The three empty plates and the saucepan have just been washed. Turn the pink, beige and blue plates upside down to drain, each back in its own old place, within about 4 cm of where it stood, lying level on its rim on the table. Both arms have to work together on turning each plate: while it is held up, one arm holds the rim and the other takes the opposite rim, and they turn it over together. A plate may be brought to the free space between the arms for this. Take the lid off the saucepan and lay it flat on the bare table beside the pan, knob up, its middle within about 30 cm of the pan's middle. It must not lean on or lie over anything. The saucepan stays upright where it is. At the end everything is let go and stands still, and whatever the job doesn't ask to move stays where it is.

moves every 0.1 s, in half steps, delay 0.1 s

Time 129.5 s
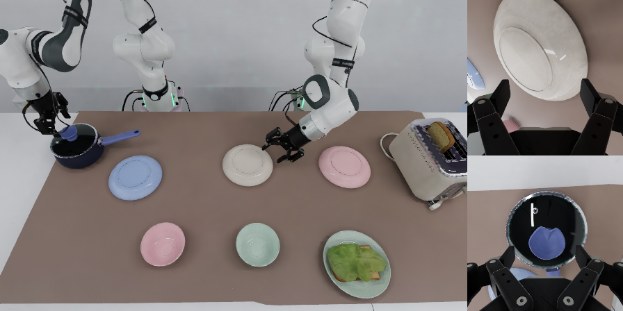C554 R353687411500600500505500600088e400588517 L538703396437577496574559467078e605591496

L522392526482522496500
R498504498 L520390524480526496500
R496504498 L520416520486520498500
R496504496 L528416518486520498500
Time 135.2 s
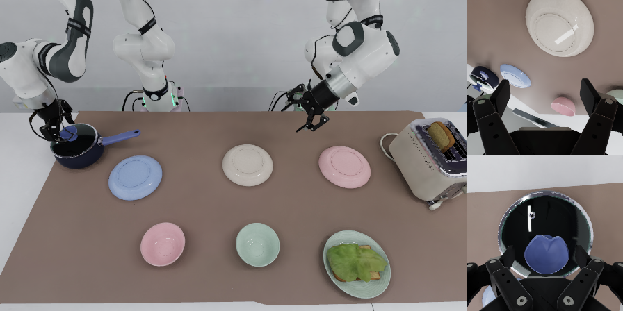C554 R352696411499600502507498600088e400588512 L549665400438578496557541429078e607589520

R508510500
R508508500
R508504502
R506500502
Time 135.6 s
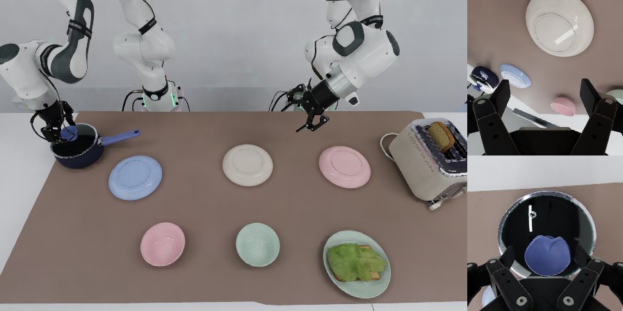C554 R352697411499600501506499600088e400588512 L549665400438578496557541429078e607589520

R504496502
R504494502
R502494502
R502494502
R502494502
R502494502
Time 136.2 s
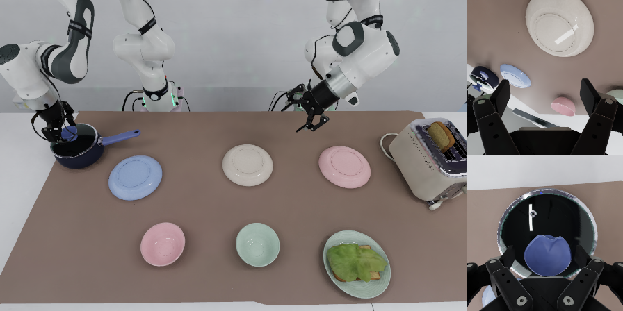C554 R352697411499600500506500600088e400588513 L549665400438578496557541429078e607589520

R502496502
R502498504
R502500504
hold
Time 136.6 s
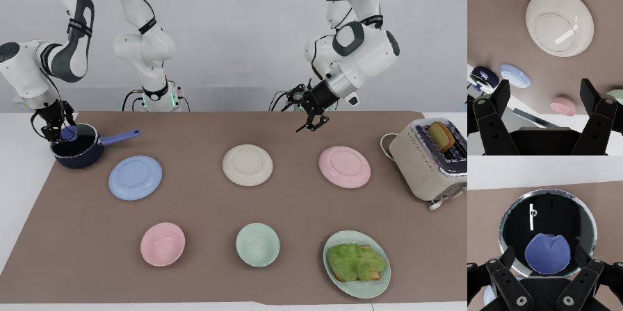C554 R353697411500600499506501600088e400588513 L549665400438578496557541429078e607589520

hold
hold
hold
R500500500502500500460
R500500500502500500460
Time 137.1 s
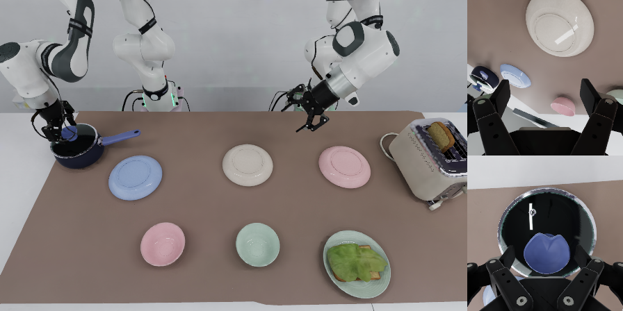C554 R353697411500600499506501600087e400588514 L549665400438578496557541429078e607589520

R500500500502500500460
R498500500502500500460
R498500498500500500460
R498500498500500500460
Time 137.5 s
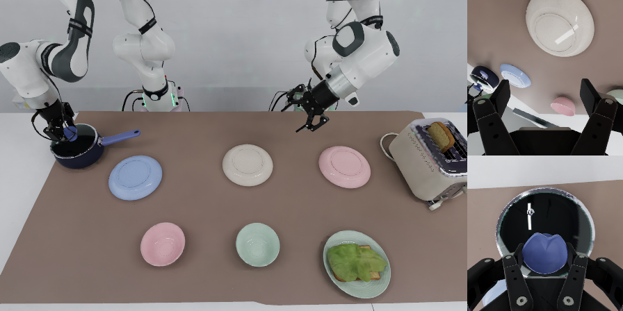C554 R353697411500600500506500600063e400588514 L549665400438578496557541429078e607589520

R498500498500500500460
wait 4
R498480498
R498460498
R498428494
R498400490
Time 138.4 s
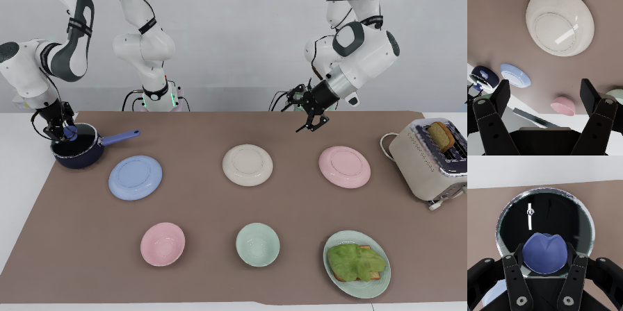C554 R353694412501600501506499600063e400588514 L549665400438578496557541429078e607589520

R506402462
R512416436
R516438418
R517464404
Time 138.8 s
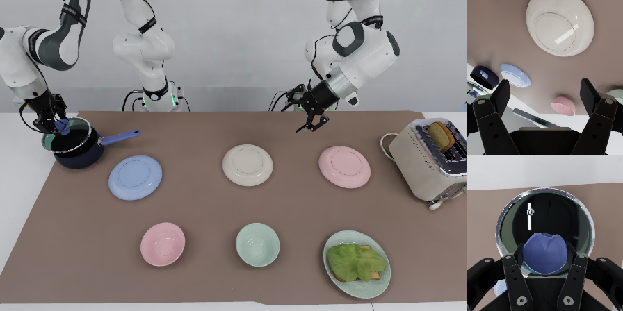C554 R354682406501600498505502600063e400588514 L549665400438578496557541429078e607589520

R513486392
R507500384506502504490
R501508406508504506490
R501508404506504506490
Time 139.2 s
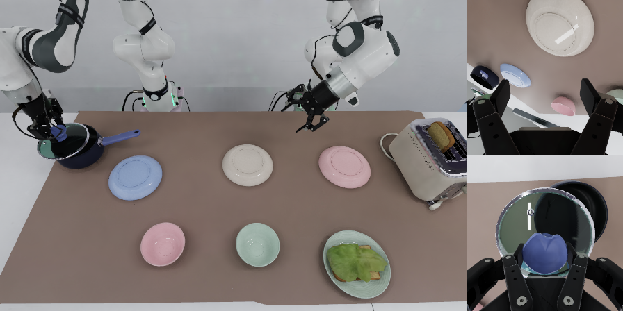C554 R357680394501600498504502600063e401588505 L549665400438578496557541429078e607589520

R503504402506504504490
R507498392504504504490
R505496414
R505498408
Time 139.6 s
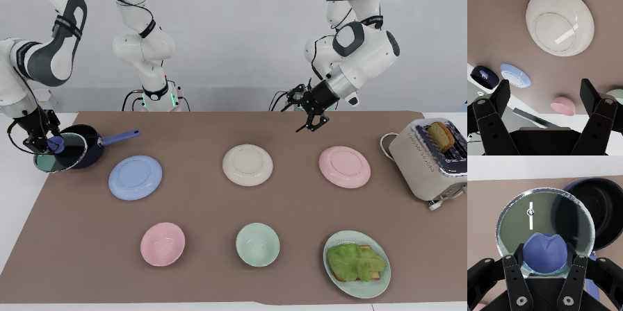C554 R359680382501600499504501600063e402590493 L549665400438578496557541429078e607589520

R507502404
R509500392
R505502410
R505522412
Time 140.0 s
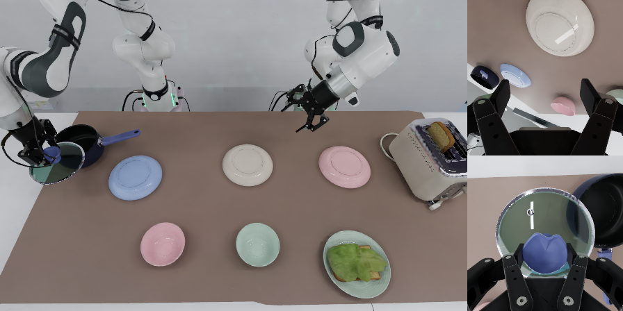C554 R360680370500600499504501600063e403594482 L549665400438578496557541429078e607589520

R505542412
R507552414
R502572430
R498588448
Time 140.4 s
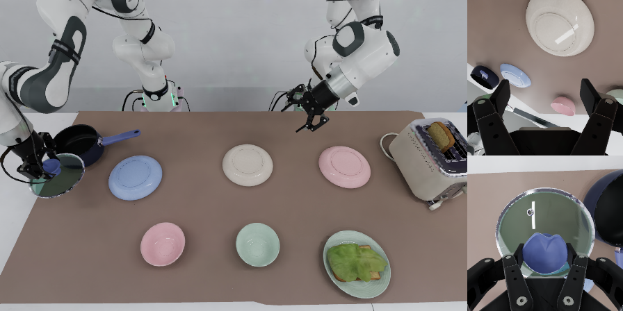C554 R362686363501600500504500600063e404597474 L549665400438578496557541429078e607589520

R494598464
R494576474
R496574482
R498570488
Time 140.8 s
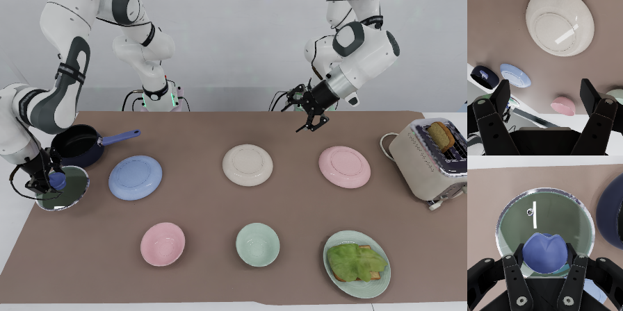C554 R361698359499600502505498600063e405601467 L549665400438578496557541429078e607589520

R500570490
R500556492
R500552492
R500546490
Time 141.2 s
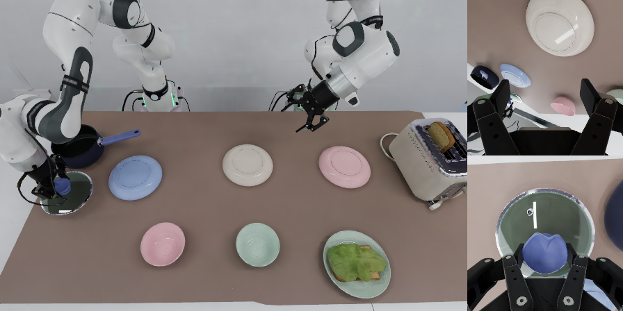C554 R361706359499600502505498600063e405603465 L549665400438578496557541429078e607589520

R500542490
R500540490
R500538490
R500536490
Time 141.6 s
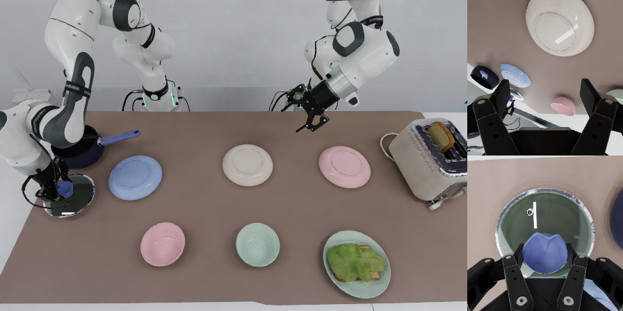C554 R361710359499600502505498600063e405604463 L549665400438578496557541429078e607589520

R500534490
R500534490
R500530490
R500524490e486506494
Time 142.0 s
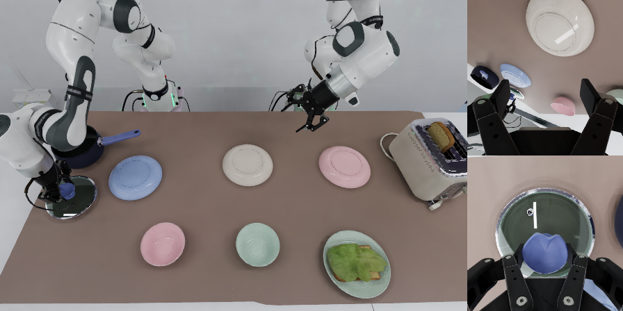C554 R361713359499600502505498600063e405604463 L549665400438578496557541429078e607589520

R500520490e486504496
R498516492
R494512494
R494510494
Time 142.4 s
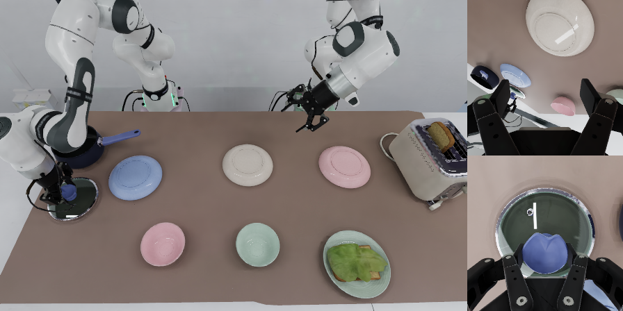C554 R362714359501600501505499600063e404605462 L549665400438578496557541429078e607589520

R496508496
R496508498
R496506500
R496504500
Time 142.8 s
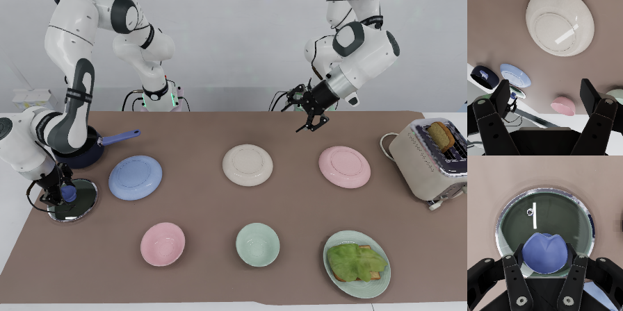C554 R362715358500600500505500600063e403605462 L549665400438578496557541429078e607589520

hold
hold
R498502502500502500525
R500502502500500500525
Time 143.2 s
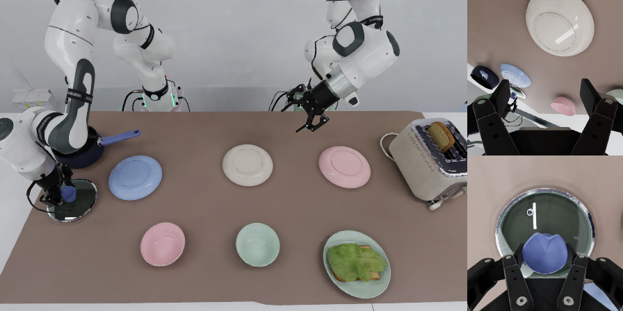C554 R361715358499600500505500600063e403605462 L549665400438578496557541429078e607589520

R500502502500500500525
R500502502500500500519
R502502500500500498507
hold
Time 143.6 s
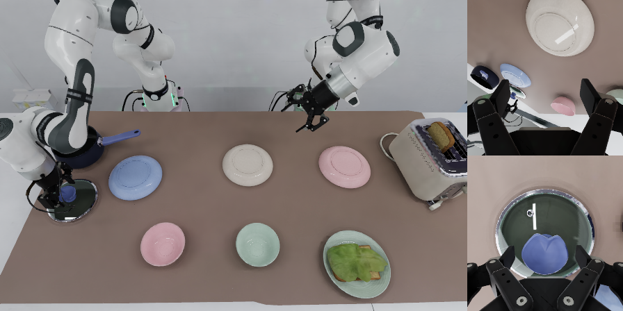C554 R361715358499600500505500600088e403605462 L549665400438578496557541429078e607589520

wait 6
R502480500
R502458500
R502428500
R502398502
R502370504
R498354508
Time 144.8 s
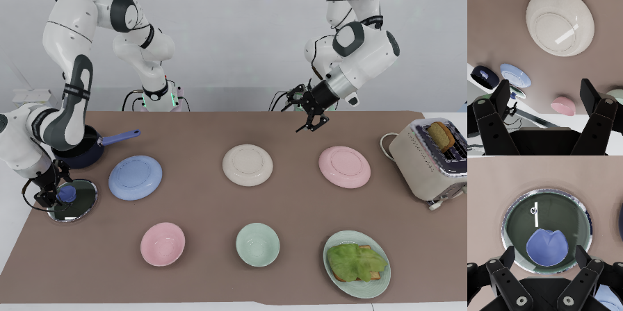C554 R362707357501600500505500600088e403603464 L549665400438578496557541429078e607589520

R496348510
R494348512
R494392510
R494434510502502504500
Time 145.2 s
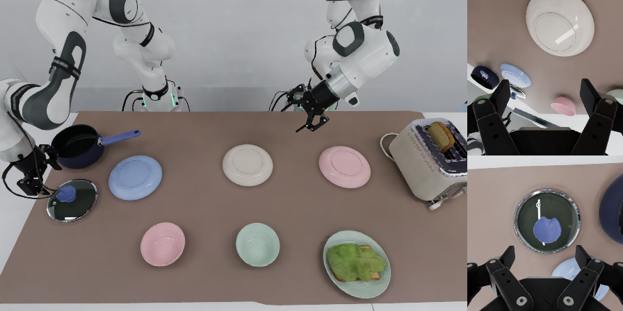C554 R362686357502600499505501600088e403600469 L548665400438578496557541429078e607589520

R492472508504502506500
R492490510504502506500
R492492508504502504500
R494492508504502504500
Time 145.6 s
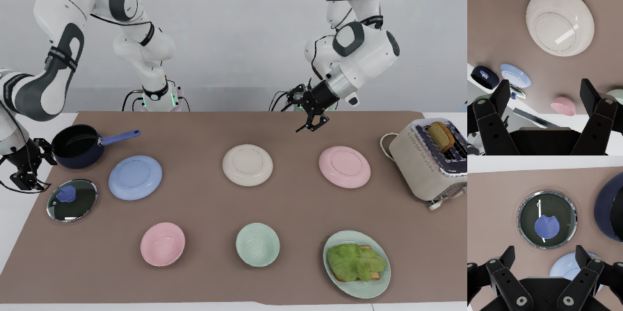C554 R362684357501600499505501600088e403599470 L549665400438578496557541429078e607589520

R496490506
R496490504
R500490500
R500494500
